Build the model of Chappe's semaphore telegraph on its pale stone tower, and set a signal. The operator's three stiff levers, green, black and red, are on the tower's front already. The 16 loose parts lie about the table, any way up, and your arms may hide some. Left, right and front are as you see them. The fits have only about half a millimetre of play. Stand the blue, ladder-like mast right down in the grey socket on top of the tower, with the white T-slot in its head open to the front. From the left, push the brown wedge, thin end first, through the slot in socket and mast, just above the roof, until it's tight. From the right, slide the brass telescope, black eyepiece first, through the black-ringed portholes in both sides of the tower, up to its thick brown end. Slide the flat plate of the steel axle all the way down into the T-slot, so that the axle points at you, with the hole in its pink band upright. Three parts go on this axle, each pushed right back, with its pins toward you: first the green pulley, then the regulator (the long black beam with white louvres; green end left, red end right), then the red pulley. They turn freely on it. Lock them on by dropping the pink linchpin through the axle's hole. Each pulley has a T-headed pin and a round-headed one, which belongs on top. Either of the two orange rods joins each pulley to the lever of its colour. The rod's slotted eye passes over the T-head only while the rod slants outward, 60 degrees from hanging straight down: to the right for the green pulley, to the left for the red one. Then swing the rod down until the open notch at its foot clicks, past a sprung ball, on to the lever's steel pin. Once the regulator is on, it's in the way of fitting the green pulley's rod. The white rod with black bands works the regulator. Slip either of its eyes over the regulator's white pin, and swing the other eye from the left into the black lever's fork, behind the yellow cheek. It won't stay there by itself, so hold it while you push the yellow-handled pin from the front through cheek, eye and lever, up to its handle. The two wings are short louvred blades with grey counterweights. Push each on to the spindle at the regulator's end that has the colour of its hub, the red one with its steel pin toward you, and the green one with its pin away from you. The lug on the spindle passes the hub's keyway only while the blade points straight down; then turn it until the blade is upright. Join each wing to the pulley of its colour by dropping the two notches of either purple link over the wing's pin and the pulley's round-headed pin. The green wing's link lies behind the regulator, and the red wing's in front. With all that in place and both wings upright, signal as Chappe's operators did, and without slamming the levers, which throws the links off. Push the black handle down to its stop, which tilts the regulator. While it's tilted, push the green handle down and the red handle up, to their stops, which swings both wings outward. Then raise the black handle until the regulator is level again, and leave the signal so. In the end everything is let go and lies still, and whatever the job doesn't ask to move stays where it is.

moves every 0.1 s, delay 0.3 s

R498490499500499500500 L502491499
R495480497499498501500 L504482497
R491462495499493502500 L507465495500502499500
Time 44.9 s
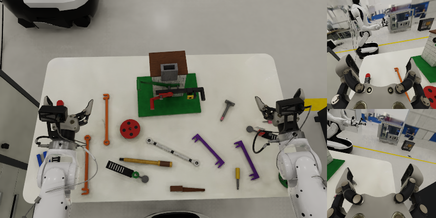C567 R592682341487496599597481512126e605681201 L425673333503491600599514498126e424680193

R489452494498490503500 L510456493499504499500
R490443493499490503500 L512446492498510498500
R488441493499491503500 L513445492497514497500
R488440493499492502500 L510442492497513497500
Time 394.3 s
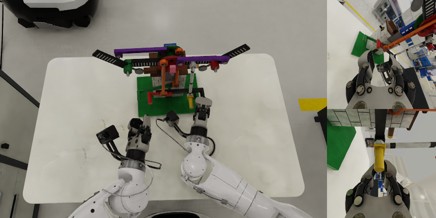C567 R537699342518502598498400503014e585680236 L480683317513511599561421501040e411671209

R499493501502499500500 L484513483495499502500
R498493502e503497506 L487514485495499502500
R498494502e502497506 L489514488495500502500
R498494502 L491516491495500502500
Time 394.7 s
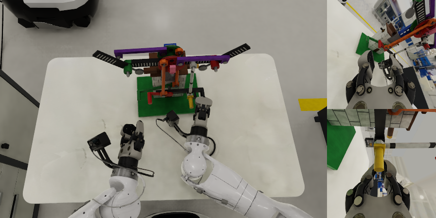C567 R537698342518502598498400502014e585680236 L476681311513511599561421501040e406668204

R498494502 L492516492495500502500
R498494502 L491516491495500502500
R498495502 L491515491495499502500
R498495502 L491515491495499502500
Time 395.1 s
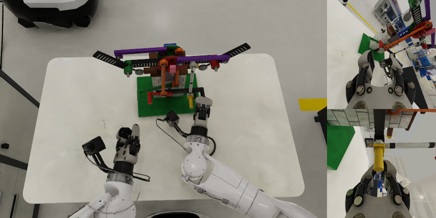C567 R537698342518502598498400502014e586679237 L474679308513511599561421501040e403666201

R499495502 L492516491495500502500
R499495502 L493517494495500502500
R498495501 L495518495495499502500
R498495501 L496518496495499502500
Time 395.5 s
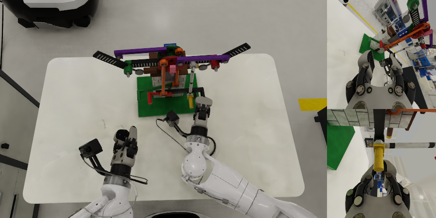C567 R537698342518502598498400502014e586679237 L472678306513511599561421501040e402664199

R498495502 L496518496495500502500
R498495502 L496518496495500502500
R498495501 L496518496495500502500
R498495501 L497514497497500502500
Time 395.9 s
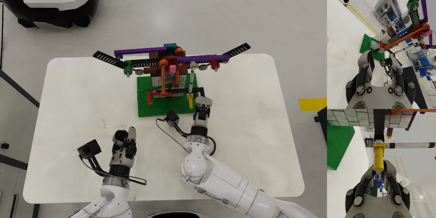C567 R537698342518502598498400502014e586679237 L471678306512511599561421501040e401663199

R498495501 L498509498
R498496501 L499505499
R498496501 L500502500
R499496502
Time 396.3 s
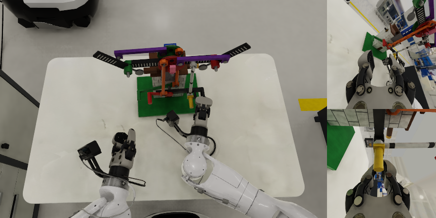C567 R537698342518501598498400502014e586679237 L471681305512514598562422504040e401663198

R499496502
R498496501
R498496501
R499498501501500500490
R500501500500501500490
R500501500500501500514
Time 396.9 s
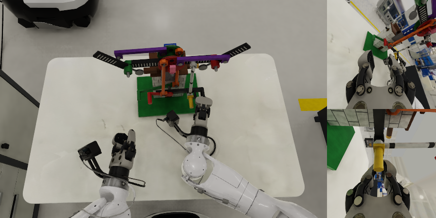C567 R537698342518501598498400502014e586679237 L470682305512515598562422504040e401663198

R500501500499500500513
R500501500499500500510
R503502500
R503503500
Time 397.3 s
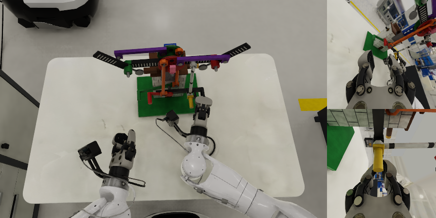C567 R537697342518501598498400502020e585679237 L470682305512515598562422504040e401663198

R503503499
R502503499
R502502494
R502502488
R501501480500500500514
R500500474500499500514
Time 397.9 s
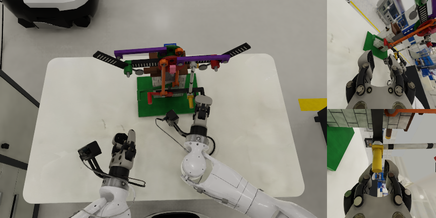C567 R537697341518502598498400502026e586679237 L470682305512515598562422504040e401663198

R505497470500499500509
R511494467
R510495473e515504477
R512493475e516502476
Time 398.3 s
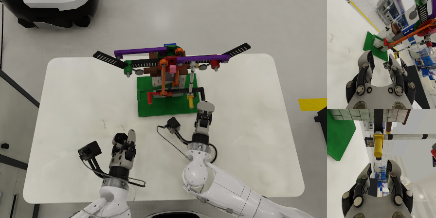C567 R539697333518502598498400502038e590680232 L470682305512515598562422504040e401663198

R518490474
R521489475
R511493485
R509493488
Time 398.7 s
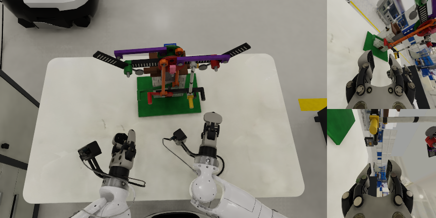C567 R544694323518502598498400502039e597681225 L470682305512515598562422504040e401663198

R511493488
R512494488e510498484
R509494489e506499485
R507496491
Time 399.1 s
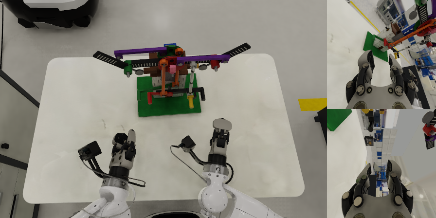C567 R550691316518502598498400502039e605680220 L470682305512515598562422504040e401663198

R505497495
R504497495
R504497495
R505497494
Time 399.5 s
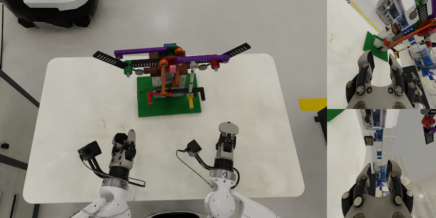C567 R554689313518502598498400502039e608679215 L470682305512515598562422504040e401663198

R505497494
R504497495
R502498497
Re498502495
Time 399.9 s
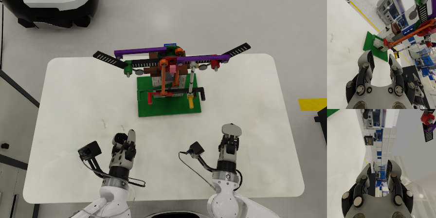C567 R555688311518502598498400502039e610678214 L470682305512515598562422504040e401663198

Re497502495
hold
hold
hold
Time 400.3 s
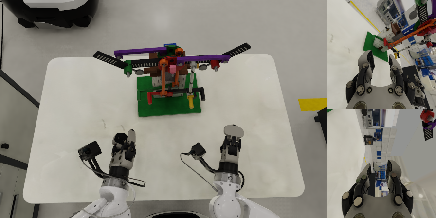C567 R556688310518502598497400502039e611677213 L470682305512515598562422504040e401663198

hold
hold
hold
hold
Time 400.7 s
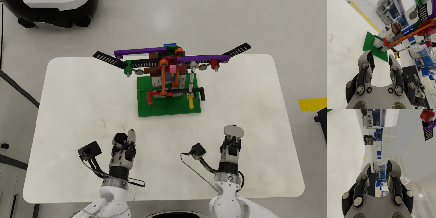C567 R556687310518502598498400502039e611678212 L470682305512515598562422504040e401663198

hold
hold
hold
hold
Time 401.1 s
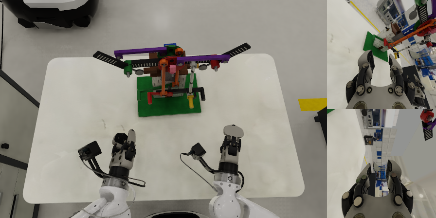C567 R556687310518502598498400502039e611678212 L470682305512515598562422504040e401663198

hold
hold
hold
hold
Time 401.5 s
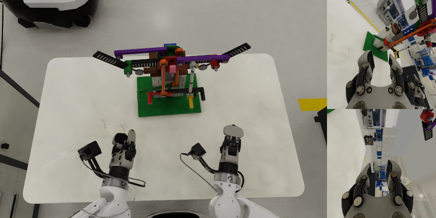C567 R556687310518502598498400502039e611678212 L470682305512515598562422504040e401663198

done
